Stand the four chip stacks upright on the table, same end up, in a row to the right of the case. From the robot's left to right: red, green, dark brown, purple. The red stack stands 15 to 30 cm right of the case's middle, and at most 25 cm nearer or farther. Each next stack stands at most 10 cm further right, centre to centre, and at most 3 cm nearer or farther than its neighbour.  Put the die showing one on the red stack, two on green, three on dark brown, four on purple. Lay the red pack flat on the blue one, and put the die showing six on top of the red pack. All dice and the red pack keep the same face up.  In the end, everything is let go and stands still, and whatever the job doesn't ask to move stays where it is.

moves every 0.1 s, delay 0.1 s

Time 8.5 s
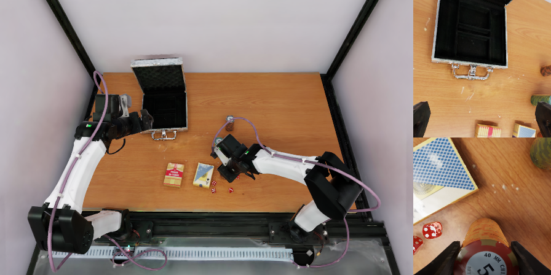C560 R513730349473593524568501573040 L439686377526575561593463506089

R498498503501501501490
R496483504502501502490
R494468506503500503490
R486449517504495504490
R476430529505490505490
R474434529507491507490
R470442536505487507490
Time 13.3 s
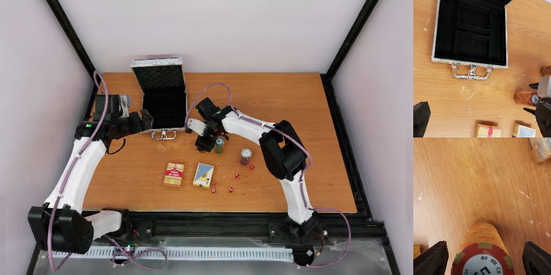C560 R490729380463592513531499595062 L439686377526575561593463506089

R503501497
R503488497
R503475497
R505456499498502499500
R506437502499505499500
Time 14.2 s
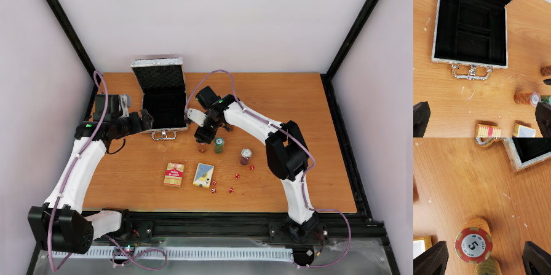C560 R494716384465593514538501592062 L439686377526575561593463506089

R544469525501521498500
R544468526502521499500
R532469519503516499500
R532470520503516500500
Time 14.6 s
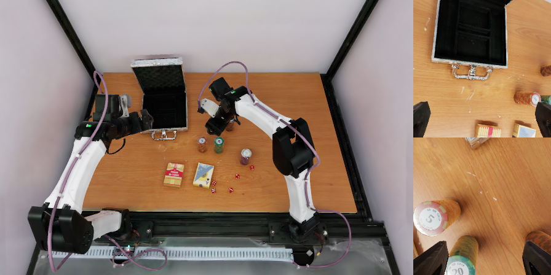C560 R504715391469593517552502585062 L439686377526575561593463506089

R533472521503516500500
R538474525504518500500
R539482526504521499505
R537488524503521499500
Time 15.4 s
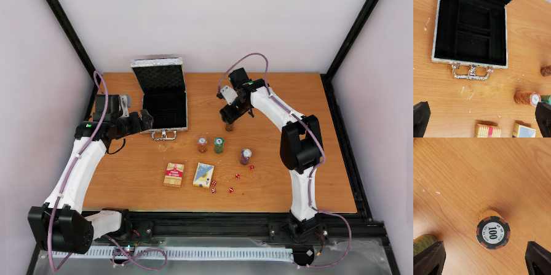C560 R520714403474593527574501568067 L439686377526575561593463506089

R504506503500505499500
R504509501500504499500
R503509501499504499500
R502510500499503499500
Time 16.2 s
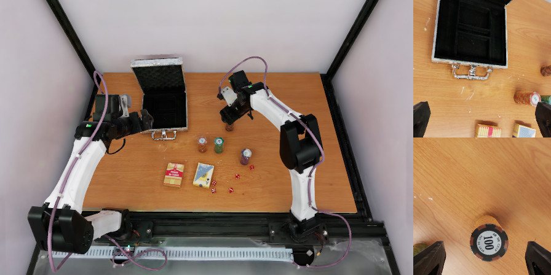C560 R520718405474592529575500566067 L439686377526575561593463506089

R503503499498503498500
R504502499498503498500
R504500499499503499500
R504499500499503499500
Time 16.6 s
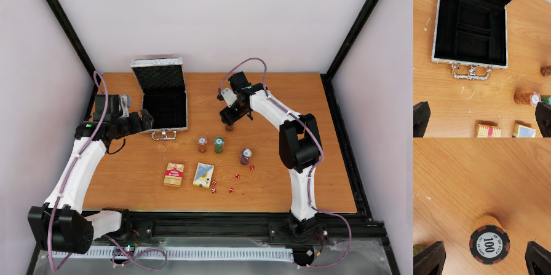C560 R520719405474592529575501566067 L439686377526575561593463506089

R504499500499503499500
R503499499499503499500
R503499499499503499500
R503499498499503499500
R504499498499503499500
R504499498499503498500
R504499498499503498500
R505508498499503498500
R507517499499503498500
R507522500498503498500
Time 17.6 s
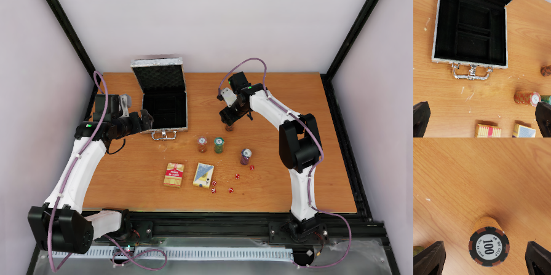C560 R520721405474592529575500566067 L439686377526575561593463506089

R504523502499503499500
R501520505500503499500
R500518505
R501511505500503499462
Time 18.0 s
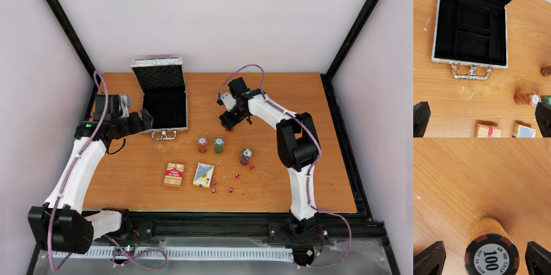C560 R520727405474592528575501566067 L439686377526575561593463506089

R502505503499503499462
R503501501499503499475
R503501499499503499490
R502501499499503499490
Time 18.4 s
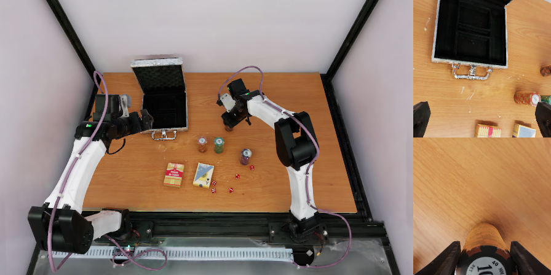C560 R519729406474592529575500566040 L439686377526575561593463506089

R503501499499503499490
R502484501
R501468503501503500490
R501454490502501501490
R501442478504500502490
R503446466505499503490
R503450456506498503490
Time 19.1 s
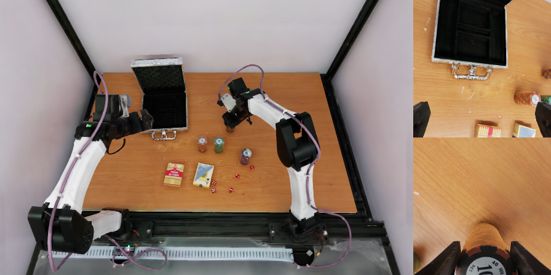C560 R521725401476593526575501566040 L439686377526575561593463506089

R501461452506497503490
R498472468506498503490
R498486474506498503490
R498493478506498503490
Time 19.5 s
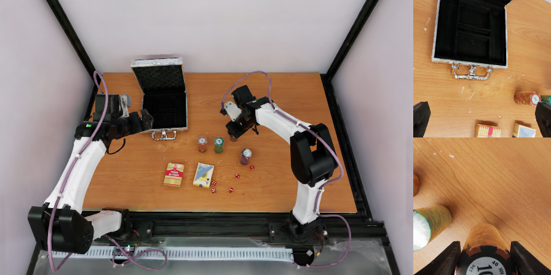C560 R523721387475593525573501569040 L439686377526575561593463506089

R498496475506498504490
R496489481507498504490
R493488497509499505490
R491488510510500505490
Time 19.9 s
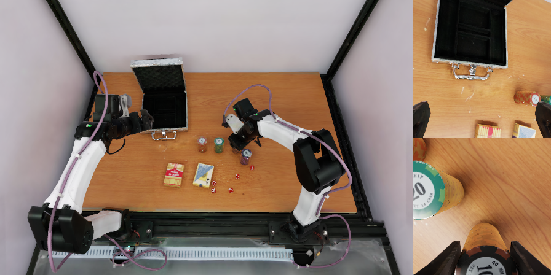C560 R525727377475594522571502571040 L439686377526575561593463506089

R492492515509501504490
R494495514507501503490
R495497512506502503490
R498500507503502501490
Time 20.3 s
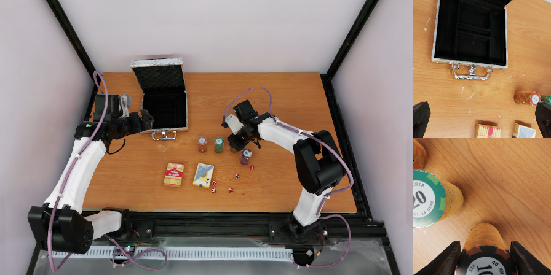C560 R523727379473592527571501571040 L439686377526575561593463506089

R500501504
R501499502500501499490
R502499501
R503500500499502499490
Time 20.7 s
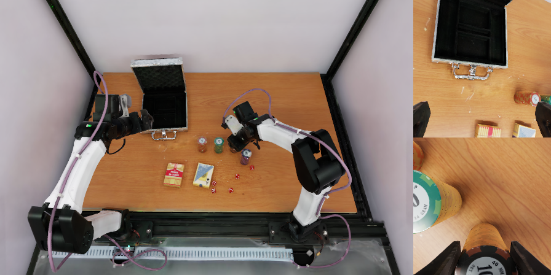C560 R523729380472592527571500571040 L439686377526575561593463506089

R503500500
R502500499
hold
hold
R502500500
R503500500
R503500500
R502500500
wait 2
R502500500
R502500500
R502500500
R502500500499501499524
R502500500499501499524
R502500500499501499519
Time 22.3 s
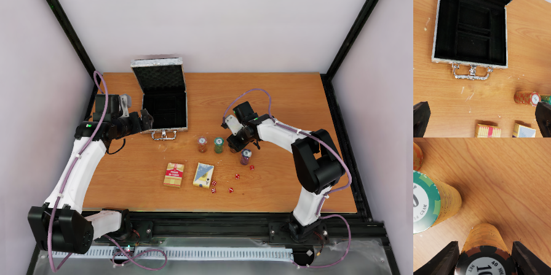C560 R523729379473592527571501570061 L439686377526575561593463506089

R501498500
R501497500
R501497500
R501497501
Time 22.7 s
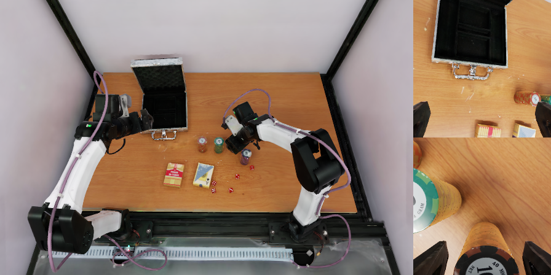C560 R523730379473593526572501570062 L439686377526575561593463506089

R501485501
R500473501
R502454499
R503438497
R512441484
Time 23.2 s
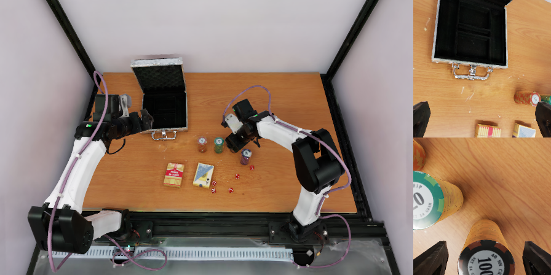C560 R523724379474593524572502570062 L439686377526575561593463506089

R520450471
R525465462
R529486458
R528501460
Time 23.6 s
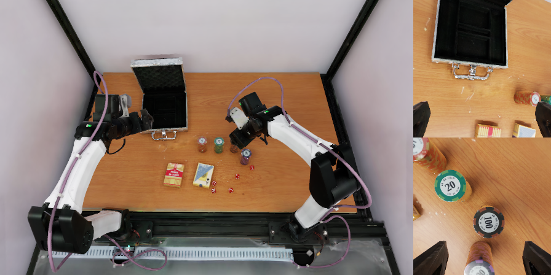C560 R528710372472592528572501569062 L439686377526575561593463506089

R525508466
R520506473
R511506485
R505507493502497500500
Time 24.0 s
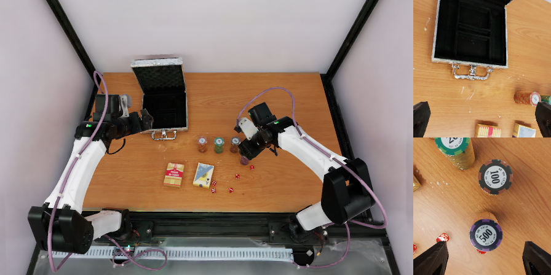C560 R534713364474593525573502568062 L439686377526575561593463506089

R500508500503497500500
R498507503503497501500
R497507504503497501500
R497508503502497500500
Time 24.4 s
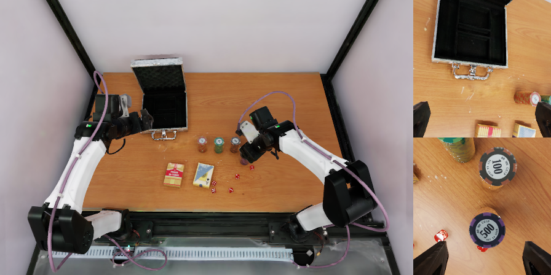C560 R535716363474593526573501568062 L439686377526575561593463506089

R498510502502497500500
R498510501502497500500
R499507501502497500500
R499504501502497500500
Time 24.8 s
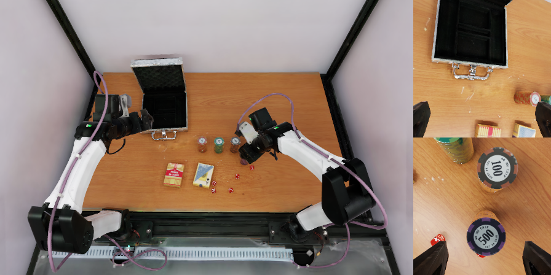C560 R534718363474593526573501568062 L439686377526575561593463506089

R499502501501497500500
R499501500501497499500
R500502499501497499500
R500501500501497499500
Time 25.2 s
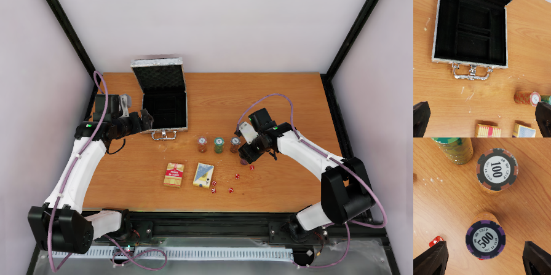C560 R534719364474593526573501568062 L439686377526575561593463506089

R501500500
hold
R499509501501497500500
R498518502501497500500
R497524503501497500500
R497525502501497499500
R496519505503497500500
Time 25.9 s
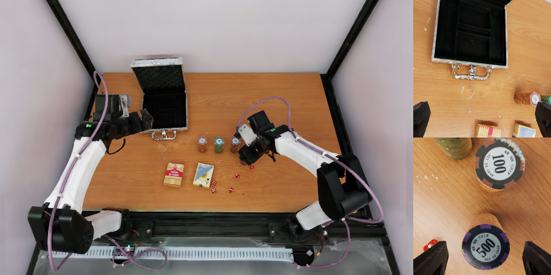C560 R534725364475594524573502568062 L439686377526575561593463506089

R496514506504497501500
R497509505504498501466
R498505503503498500466
R498501502502497500478
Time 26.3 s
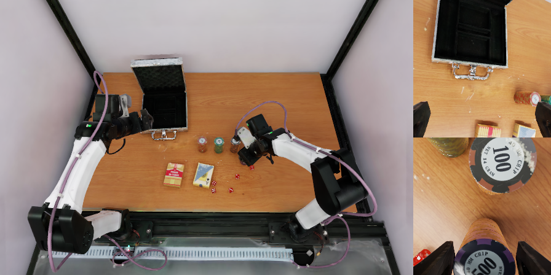C560 R534729365474593526573502568040 L439686377526575561593463506089

R499501502502497500490
R499501502502498500490
R499501502502498500489
R497487504503498500490
R496474506504498501490
R503463518505501502490
R509453532507505502490
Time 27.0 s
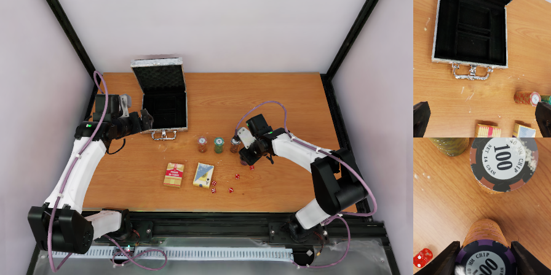C560 R534728364475594524573502568040 L439686377526575561593463506089

R515462544509509503490
R520477546508510503490
R519495537505508501490
R510507526503504500490
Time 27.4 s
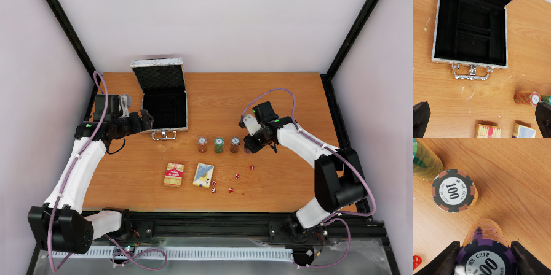C560 R540723374477593529580502559040 L439686377526575561593463506089

R499504522506500501490
R492498522509498503490
R491496521510498503490
R492498518509498503490
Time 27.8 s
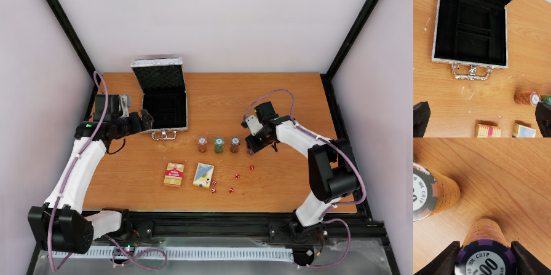C560 R541727377478593528582502558040 L439686377526575561593463506089

R493497513507498502490
R496498508505498501490
R498498504503498501490
R499499502503498500490
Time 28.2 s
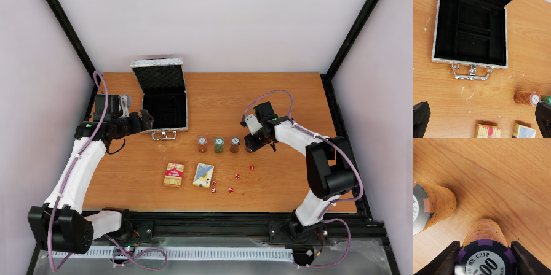C560 R541729379478593529582501558040 L439686377526575561593463506089

R500501500502498500490
R500501500
hold
hold
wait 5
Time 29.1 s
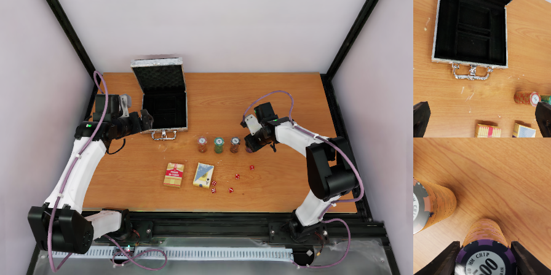C560 R541729379477593530581501558040 L439686377526575561593463506089

hold
hold
R500501500500499499523
R500501500500499499523
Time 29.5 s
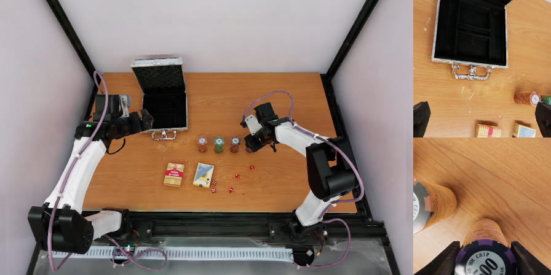C560 R541729379477592531581501558043 L439686377526575561593463506089

R500501500500499499520
hold
hold
hold
